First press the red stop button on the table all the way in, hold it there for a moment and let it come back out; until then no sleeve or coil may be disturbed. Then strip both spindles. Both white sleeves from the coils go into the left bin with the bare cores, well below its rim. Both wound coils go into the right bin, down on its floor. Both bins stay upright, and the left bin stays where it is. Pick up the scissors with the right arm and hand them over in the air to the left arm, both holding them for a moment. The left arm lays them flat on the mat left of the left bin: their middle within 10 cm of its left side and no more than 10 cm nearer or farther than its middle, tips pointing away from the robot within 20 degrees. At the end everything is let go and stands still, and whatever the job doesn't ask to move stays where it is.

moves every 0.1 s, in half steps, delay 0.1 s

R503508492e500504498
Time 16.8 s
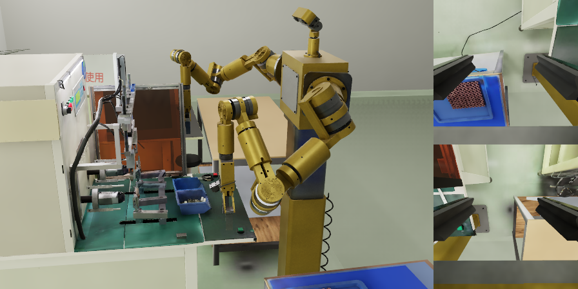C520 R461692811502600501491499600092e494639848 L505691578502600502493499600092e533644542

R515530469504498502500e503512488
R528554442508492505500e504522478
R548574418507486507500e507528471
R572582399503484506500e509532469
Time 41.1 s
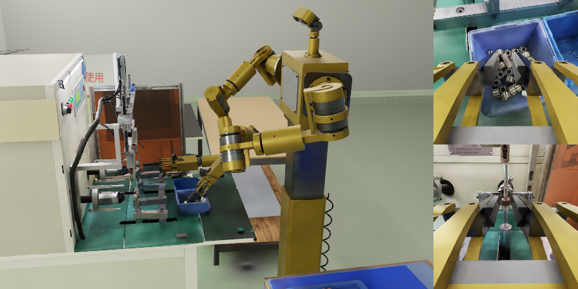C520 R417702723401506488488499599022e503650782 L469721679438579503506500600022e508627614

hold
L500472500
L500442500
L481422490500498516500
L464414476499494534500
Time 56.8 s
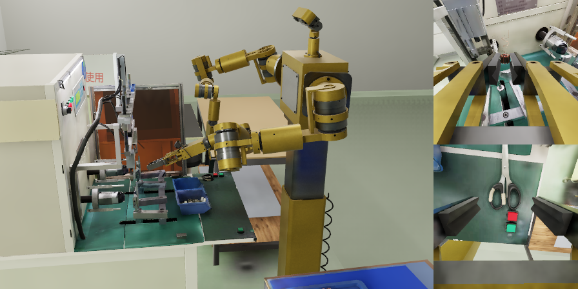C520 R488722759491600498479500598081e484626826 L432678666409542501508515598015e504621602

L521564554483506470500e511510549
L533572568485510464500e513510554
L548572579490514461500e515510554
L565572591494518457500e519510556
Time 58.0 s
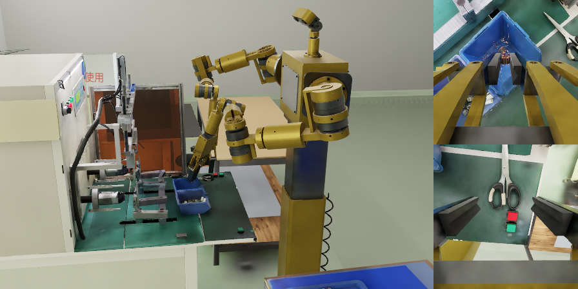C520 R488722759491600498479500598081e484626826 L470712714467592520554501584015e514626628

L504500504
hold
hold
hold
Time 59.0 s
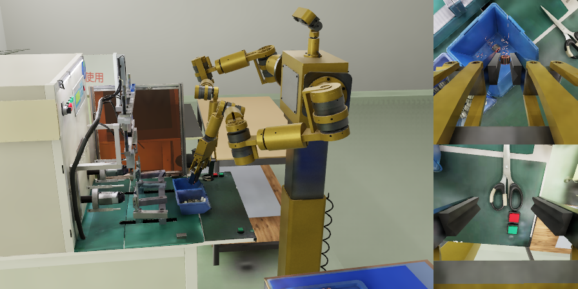C520 R488724758491600498479500598081e484627826 L471716715469593521554500584015e515628630

R502510500 L500518498e496496496
R500514500 L498524498e496498496
R500518500 L495526493
R500518498 L496528496
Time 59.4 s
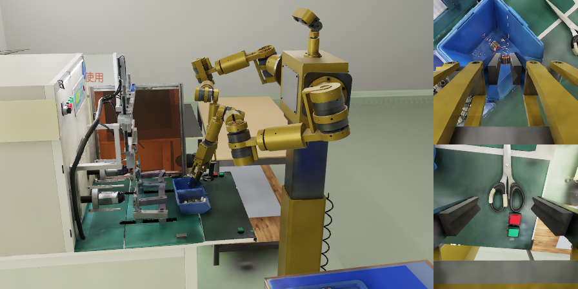C520 R488727758491600498479500598081e485628826 L471721715469593521555500584015e515629630

R502510500 L498518498
R502514500 L500518498
R500522500 L500524500
R502518502 L502520500
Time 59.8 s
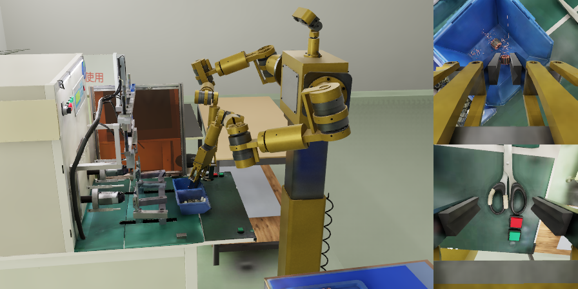C520 R488730758491600498479500598081e485630826 L470725715469593520554500584015e516631630

R502510500 L502510498e496494500
R502504500 L502504500500500500514e494490497
L498500498500500500509
L498500498500500500505
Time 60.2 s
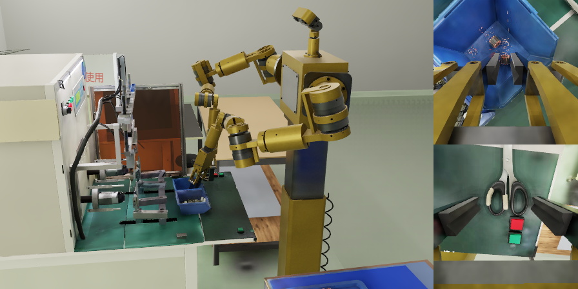C520 R488732758491600498479500598081e486631826 L471727715469593520554500584021e516631630

hold
hold
hold
R500500500500502500473 L500490500
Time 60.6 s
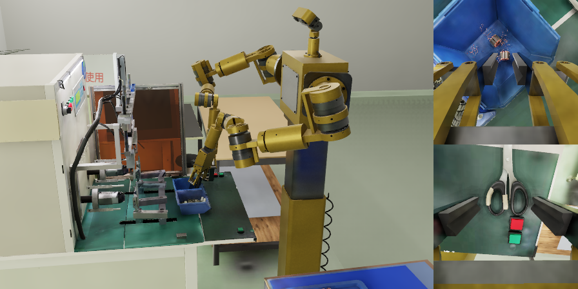C520 R488732758491600498479500598081e486631826 L471727715469593520554500584024e516630630

R500500500500502500473 L500480500
R498500500500500500482 L500476502
R500500500500500500490 L498476502
R500500500500500500490 L498476500
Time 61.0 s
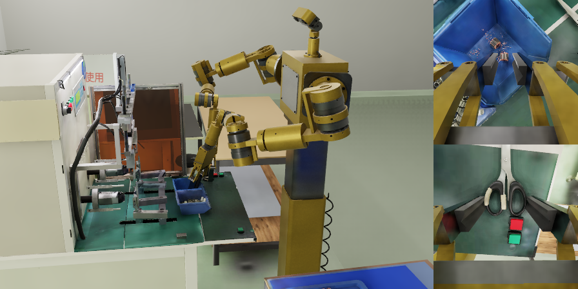C520 R488732758491600498479500598065e486631826 L471724715469593521555500584024e515629630

R500500500500500500490 L498476500
R500490498 L498478502
R500480500 L498482500
R498468500 L498478500e490476497
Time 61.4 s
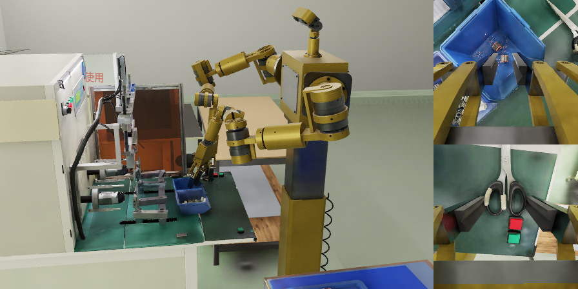C520 R488731758491600498479500598065e486630826 L471719715469593521555500584024e514626629

R498458498 L498474500e490472497
R499454492 L494470499500490496500
R500454484 L498470500501480490500
R505462468500492500490 L505466494501474488505
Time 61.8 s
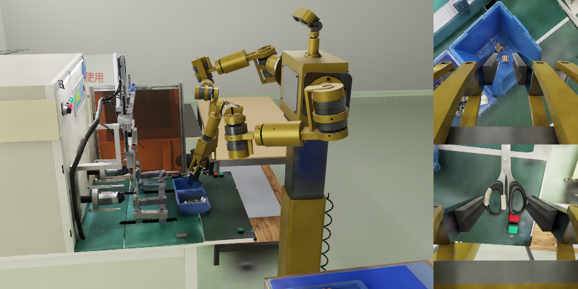C520 R488723758491600499479500598065e484627825 L471714714471594519550498587024e513621630

R511468455498486500490 L511466487503470486505
R513470451498484502490 L513466487504468484500
R511470453500484502490 L510466483502468484500e499464510
R513470453500484500490 L512466485501470486500
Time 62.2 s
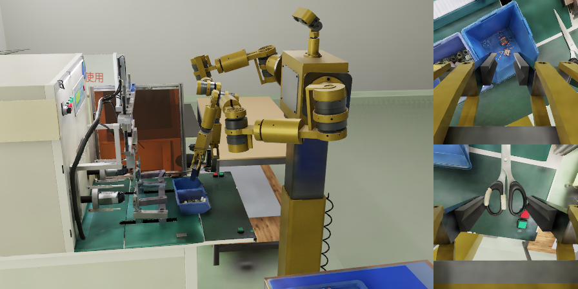C520 R491716749491600497470500595065e483624817 L474708711478597514528492596028e514617633

R513468453500486500490 L508464483501470486500
R513470453500486500490 L512466483501470486500
R513470451498484500490 L512468483501468486500
R515470453498484500490 L512468483502468484500
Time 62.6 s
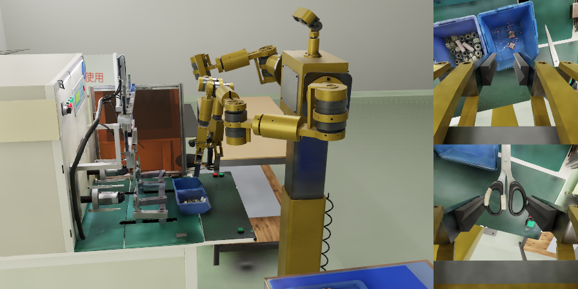C520 R494710740492600496460500591065e482621807 L477701707487599511503490599028e513611634

R515470455500484500490 L512466483504470484500
R513470453500484502490 L512466483503470486500e493468491
R513468451500486502490 L510468483501468486500e495466493
R515468451500486500490 L506466480501468486500
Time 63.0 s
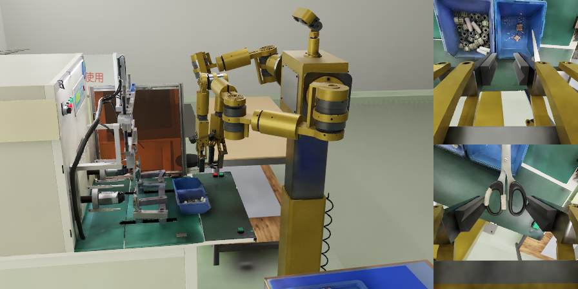C520 R496703730492600496449500586065e483617798 L481695703497599511478489597028e513606633

R515470453500484500490 L510466483501468486500
R515470453500484500490 L510468481502468484500
R515470453498484500490 L512468481502470484500
R515470455498486500490 L510468483503470486500
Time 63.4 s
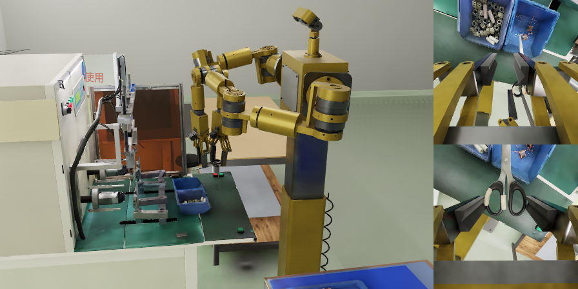C520 R499697721493600495439500580065e485613788 L483688699506599511454493588028e512601631

R513470455500486500490 L510468483503468486500
R513470453500484500490 L510468479502468484500e489476473
R515470453500484500490 L510468481502470484500e491476473
R511482473500492500490 L497480486501482494500
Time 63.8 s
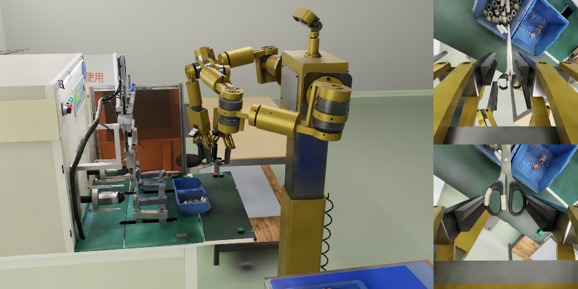C520 R502691711494600494431500572065e488609781 L487681695515598515433499574028e509598626

R505494492 L496494496
hold
hold
hold
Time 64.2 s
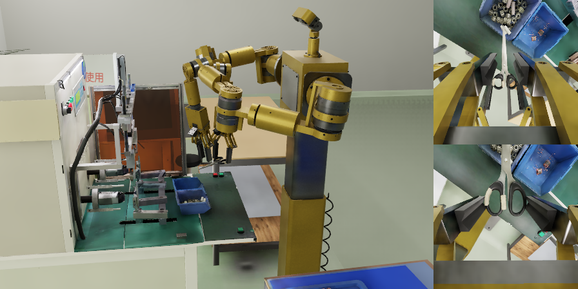C520 R503689709494600494429500570065e489608778 L486680694516597516430500571028e508598624

L504520502e500512500
L511558507500502498500e496536498
L516566506e496540496
L512538503e498522496
L504510498
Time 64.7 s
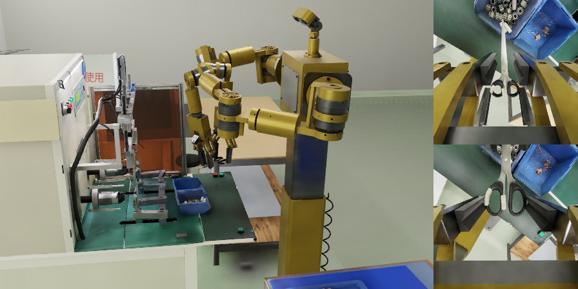C520 R503689709494600494429500570065e489608778 L488689695517597516430500572028e508602624

hold
hold
hold
L500500500500500500479
L500500500500500500479
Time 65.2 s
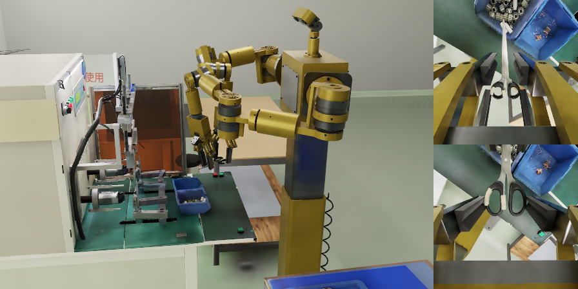C520 R503689709494600494429500570065e489608778 L488689695517597516430500572023e508603624

L500500500500500500489
hold
hold
hold
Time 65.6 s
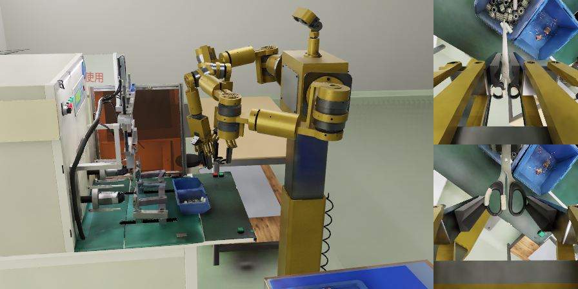C520 R503689709494600494429500570065e489608778 L488689695517597516430500572012e508603624

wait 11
R500500500500500500518
R500500500500500500518
R500500500500500500514
hold
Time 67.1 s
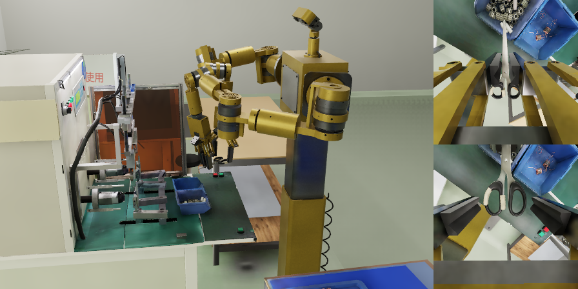C520 R503689709494600494429500570081e489608778 L488689695517597516430500572012e508603624

hold
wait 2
R502468502
R504436504
R506430521
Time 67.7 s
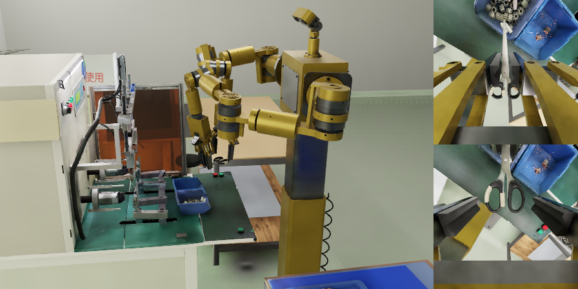C520 R503685710494600494429500570082e489606778 L488689695517597516430500572012e508603624

R512436541
R518442562
R521446574
R508470543
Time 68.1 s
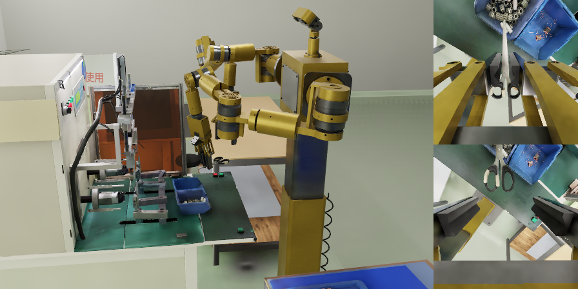C520 R508672720495600494429500571082e487599782 L488689695517597516430500572012e508603624

R495492508
hold
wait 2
L499504494500502500490e499504494
L494514477500512502490e494512483
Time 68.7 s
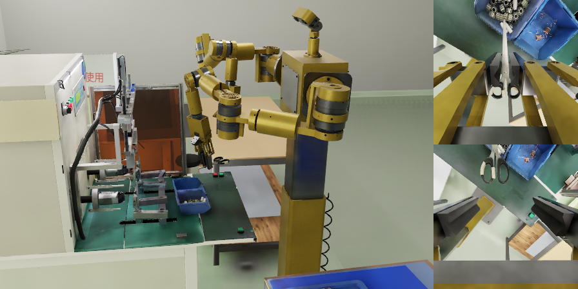C520 R508669724494600494429500570082e485597786 L488690695517597516430500572011e508603623

L488530455500522502504e491522471
L484542434500530500500e488532461
L484552418500536500490e487538452
L487558410500538500490e489544445
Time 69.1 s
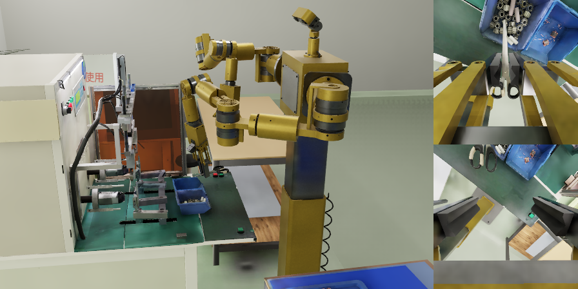C520 R508669724494600493429500570082e485597786 L485696684518598513447499584011e506608617

L490562401498540500504e492546443
L494562401498538498500e496544443
L497556407498536498490e497542445
L500546420500530498490e501536452
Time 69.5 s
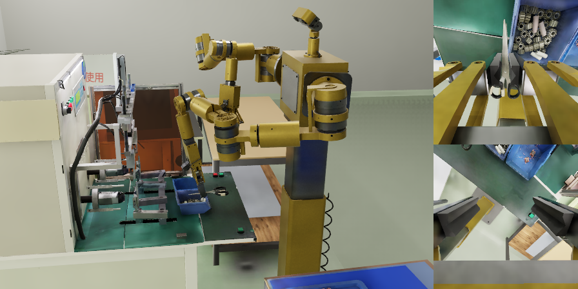C520 R508669724494600493429500570082e485597786 L483709664520598506476499597011e504616606

L502536436500522498504e502528462
L504522460500512498500e502516478
L501510486500504498490e501506494
L500502496
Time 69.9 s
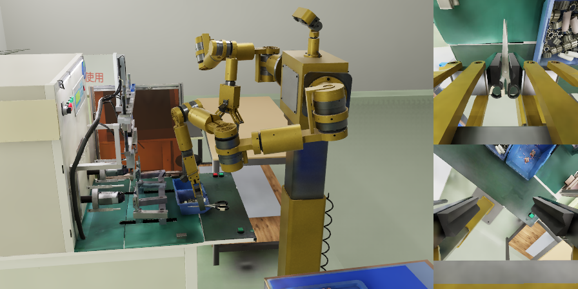C520 R508669724494600493429500570082e485597786 L483715653522597503490499599011e504622599

L500500500500500500504
hold
L500500500500500500490
L500512500
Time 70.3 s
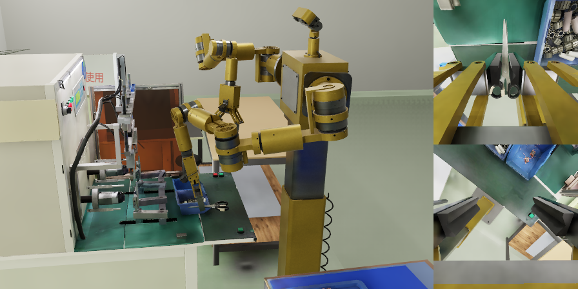C520 R508669724494600493429500570082e485597786 L483715653522597503490499600011e505622599

L500522500500500500504
L502526500
L502526500500500500490
L502524500
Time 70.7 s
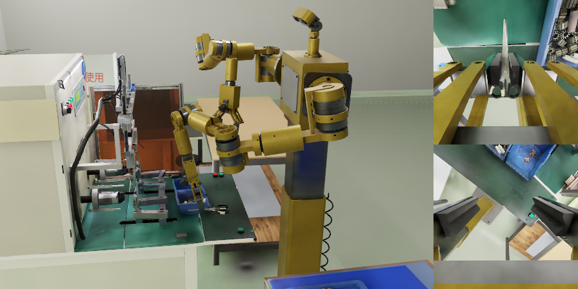C520 R508669724494600493429500570082e485597786 L483719653522597503490499599011e505624599

L502524498500500500504
L502526500
L502526500498500498490
L502526498
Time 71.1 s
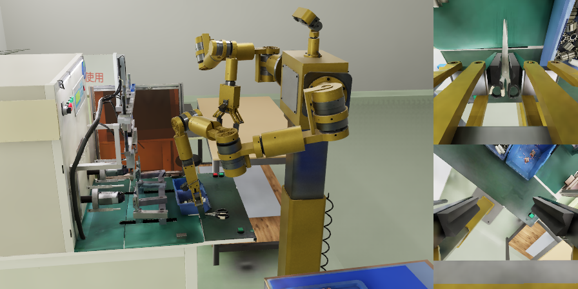C520 R508669724494600493429500570082e485597786 L483724653522597503490499599011e506626600

L502524502500500500504
L502518500
L500510498500500500490
L500504500500500500519
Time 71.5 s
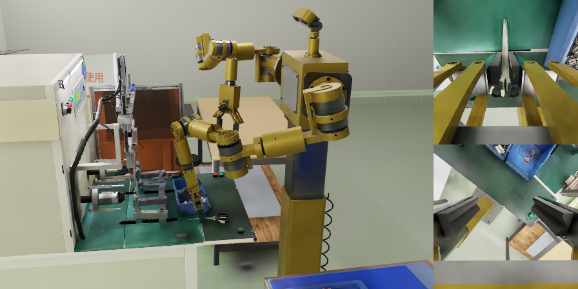C520 R508669724494600493429500570082e485597786 L484728653523597503490500599011e507628601

L500502500500502500520
L500502500500502500516
hold
hold
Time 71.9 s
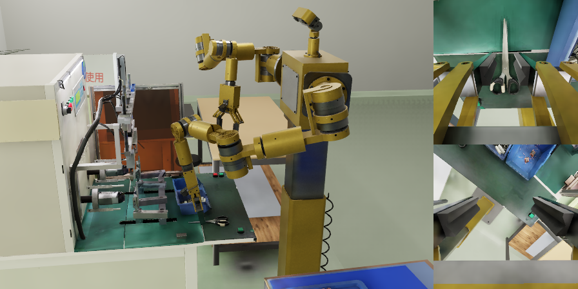C520 R508669724494600493429500570082e485597786 L483729653523597502490500600029e507628601

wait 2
L500478500
L502456500
L503428490
L506410477
